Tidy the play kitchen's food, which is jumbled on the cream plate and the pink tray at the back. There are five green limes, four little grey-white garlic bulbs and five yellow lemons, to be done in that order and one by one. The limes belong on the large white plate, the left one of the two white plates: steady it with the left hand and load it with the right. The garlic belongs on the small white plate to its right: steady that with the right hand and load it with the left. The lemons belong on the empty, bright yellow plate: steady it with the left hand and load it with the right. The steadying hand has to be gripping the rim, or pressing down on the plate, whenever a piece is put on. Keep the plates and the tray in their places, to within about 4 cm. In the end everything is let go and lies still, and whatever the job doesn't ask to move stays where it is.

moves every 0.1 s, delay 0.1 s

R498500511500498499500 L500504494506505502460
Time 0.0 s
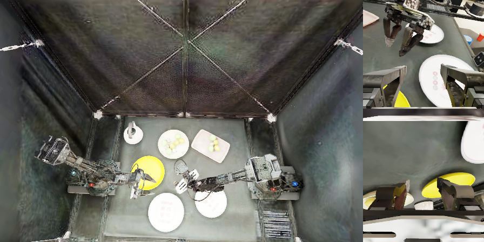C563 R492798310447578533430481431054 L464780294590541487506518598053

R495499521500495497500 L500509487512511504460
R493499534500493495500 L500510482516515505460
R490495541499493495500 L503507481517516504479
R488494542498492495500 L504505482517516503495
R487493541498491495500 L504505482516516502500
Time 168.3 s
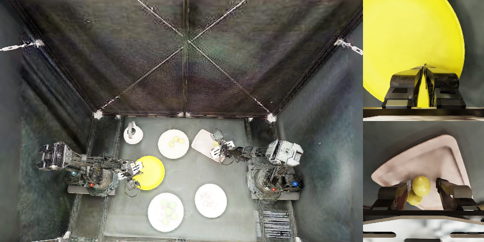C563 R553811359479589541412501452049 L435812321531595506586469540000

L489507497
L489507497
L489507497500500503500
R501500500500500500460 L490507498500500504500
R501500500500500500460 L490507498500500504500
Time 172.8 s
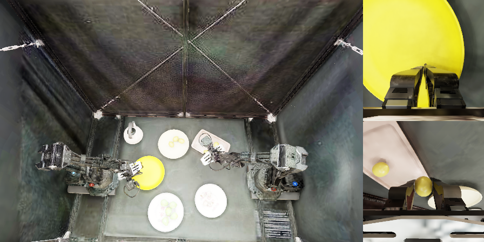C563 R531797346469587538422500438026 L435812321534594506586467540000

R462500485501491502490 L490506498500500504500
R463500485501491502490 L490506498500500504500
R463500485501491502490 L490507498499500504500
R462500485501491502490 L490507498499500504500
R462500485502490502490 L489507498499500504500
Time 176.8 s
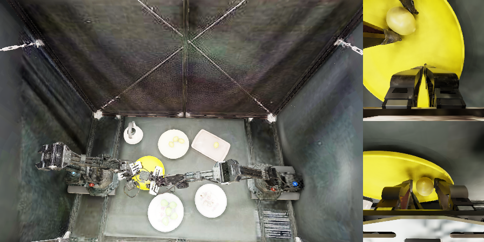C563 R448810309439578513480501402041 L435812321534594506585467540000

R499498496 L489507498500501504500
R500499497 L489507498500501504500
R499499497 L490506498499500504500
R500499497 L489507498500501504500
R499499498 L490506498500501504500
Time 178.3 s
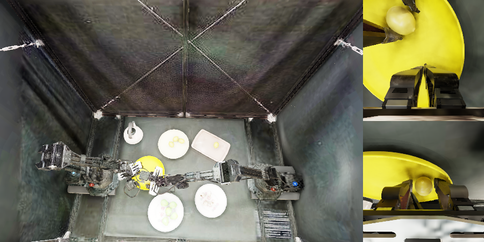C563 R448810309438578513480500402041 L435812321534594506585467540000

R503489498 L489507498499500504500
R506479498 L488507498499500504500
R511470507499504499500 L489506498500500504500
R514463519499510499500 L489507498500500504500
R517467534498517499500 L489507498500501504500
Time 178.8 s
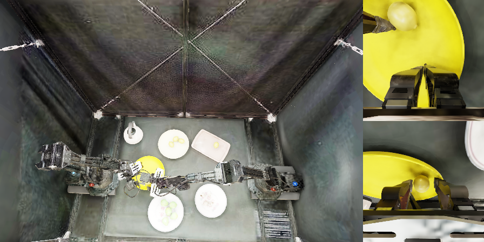C563 R452805306441580513477499403042 L435812321534594506585467540000

R518473543497521498500 L490506498500501504500
R517481546497523497500 L489507498499500504500
R517485550497525496500 L490506498500501504500
R515486547497524496500 L490506498500501504500
R512484545497524497500 L489507498500500504500
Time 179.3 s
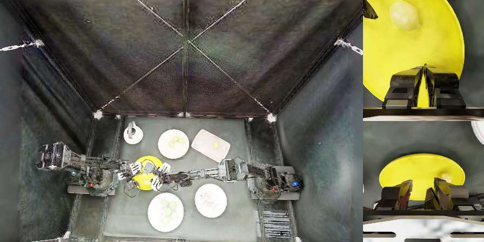C563 R460802317454585525448497415042 L435812321534594506585467540000

R511484545498524498500 L490506498499500504500
R512487545498525498500 L489507498499500504500
R512490544497524497511 L490506498500501504500
R514494544497524496511 L489506498500500504500
R515497545497525495506 L490506498500500504500
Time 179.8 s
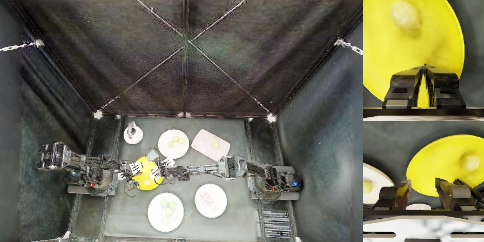C563 R464798328467588533425496434049 L435812321534594506585467540000

R516498546497525495500 L489507498499501504500
R516497545497524496500 L490506498499501504500
R516498543497522496500 L489507498499500504500
R513497538498518497500 L489507498500500504500
R511497534499514498500 L490507498500500504500
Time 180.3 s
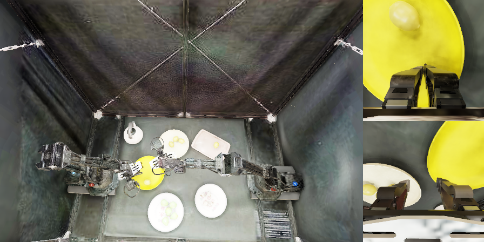C563 R470798340485592535407499463052 L435812321534594506585467540000

R510498531499511499500 L489507498500500504500
R509498528499509499500 L489507498499500504500
R508497528500509499500 L489507498499500504500
R507498526500508499500 L489507498499500504500
R507498525500508500500 L489506498500500504500
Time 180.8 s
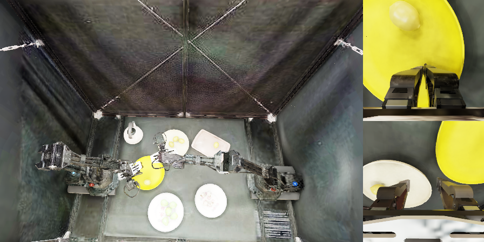C563 R472798345491593535404501472052 L435812321534594506585467540000

R507497525500508500500 L489506498500500504500
R507497525500507500500 L489507498500501504500
R506498522500506500500 L489507498500501504500
R505498520501505500500 L489507498500501504500
R504498519501504500500 L489507498500501504500
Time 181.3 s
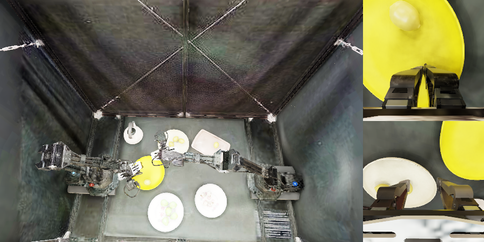C563 R473797347493594534403501476052 L435812321534594506585467540000

R504497518501503500500 L489507498499500504500
R504497518501503500500 L489507498499500504500
R504498518501503500500 L489507498499500504500
R503498515 L489507498500501504500
R502499510 L489507498500500504500
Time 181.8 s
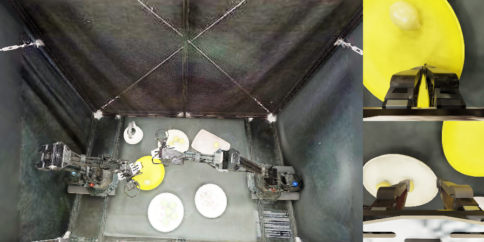C563 R474797351494594535402501479052 L435812321534594506585467540000

R501499504 L489506498500501504500
L489507498500501504500
L489507498499500504500
L489507498499500504500
L489507498500500504500
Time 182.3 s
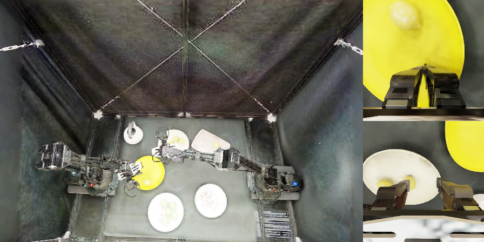C563 R474797352494593535402501480052 L435812321534594506585467540000

L489506498500500504500
L489507498500501504500
L489507498499501504500
L489507498499501504500
L489507498499500504500
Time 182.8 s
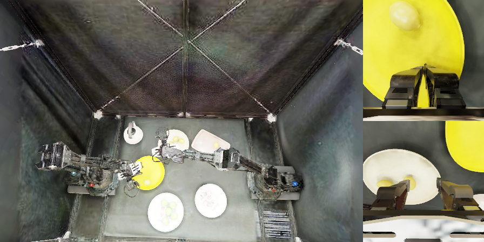C563 R474797352494593535402501479052 L435812321534594506585467540000

L489507498500500504500
L489507498500500504500
L489507498500500504500
R506504510 L489507498500501504500
R513508519 L489507498499501504500
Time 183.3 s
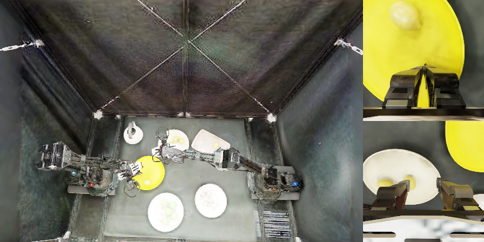C563 R475798352494594535402502479052 L435812321534594506585467540000

R516509527 L489507498499501504500
R517505531 L489507498499500504500
R513503525 L489507498500500504500
R510503518501501502500 L489507498500500504500
R505503512 L489507498500500504500
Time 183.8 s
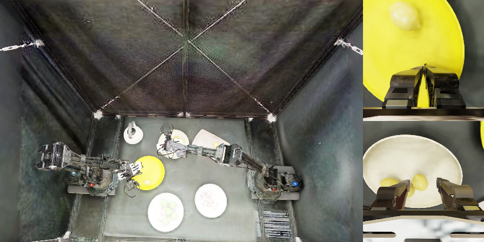C563 R481804362495594535402503479052 L435812321534594506585467540000

R502504509 L489507498500500504500
R501506508 L489507498500500504500
R500510508 L489507498499501504500
R501515507 L489507498499501504500
R501519507 L489507498499500504500
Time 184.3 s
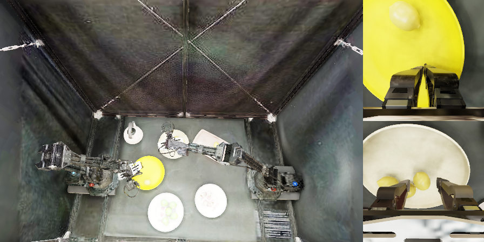C563 R481808366493593536402501479052 L435812321534594506586467540000

R501513505 L489507498500500504500
R501507504 L489507498500500504500
R501503503 L489506498500500504500
R500501502 L489507498499500504500
R501502502 L489507498499500504500
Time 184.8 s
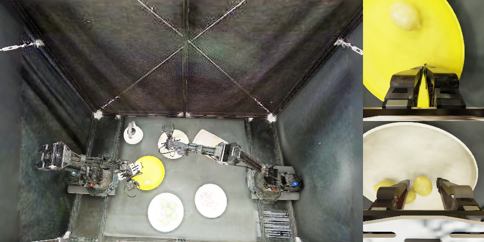C563 R481810366494593535402501479052 L435812321534594506585467540000

R501502502 L489507498499500504500
R501502502 L489507498500500504500
R501502501 L489506498500500504500
R500501500499501500460 L489506498500501504500
R500500500500501500460 L488507498499501505500
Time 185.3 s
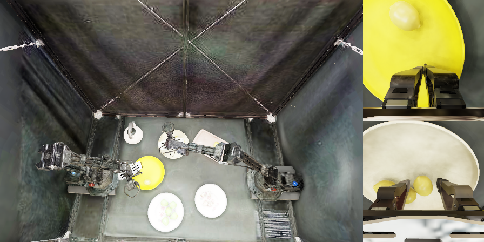C563 R481811367494593535402501479039 L435812321534594506585467540000

R500500500500501500461 L489507498499500504500
R500500500500500500471 L489507498499500504500
R500500500500500500472 L489507498500500504500
R500501499499500500472 L489507498500500504500
R502490499 L489507498500500504500
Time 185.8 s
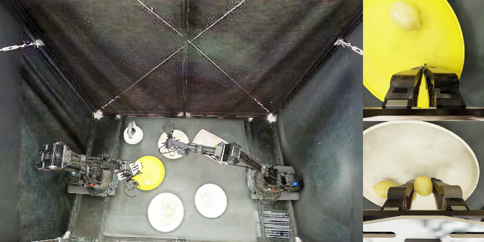C563 R481811367494593535402501480028 L435812321534594506585467540000

R504481498 L489507498499500504500
R507468497 L489506498500501504500
R508455496 L489507498500501504500
R506463497 L489507498500501504500
R503478498 L489507498499500504500
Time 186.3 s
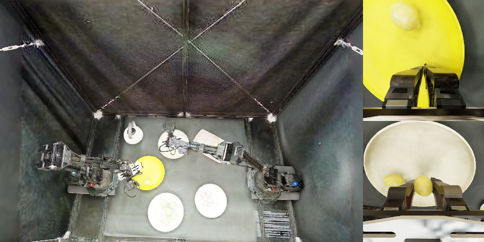C563 R483803366495594535402502481028 L435812321534594506585467540000

R501488498 L489507498499500504500
R501491499 L489506498500500504500
R501491499 L489507498500500504500
R500490498 L489507498500501504500
R500493499 L489507498500501504500
